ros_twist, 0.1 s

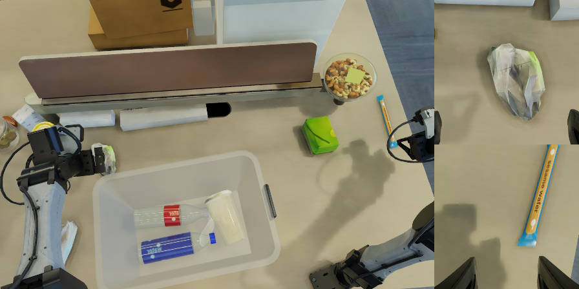R 269 -619 115, 56 1 -83, 0 -100 -1, 47. L 533 273 121, 49 -12 -86, -23 -97 0, 98. Camera 112 30 951, 37 -14 -92, -35 -94 0

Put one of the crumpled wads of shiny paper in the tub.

right_twist: {linear: {x: 0.000, y: 0.000, z: 0.000}, angular: {x: 0.00, y: 0.00, z: 0.00}}
right_gripper: {position: 0.048}
left_twist: {linear: {x: 0.003, y: 0.006, z: -0.034}, angular: {x: 0.00, y: 0.00, z: 0.00}}
left_gripper: {position: 0.098}
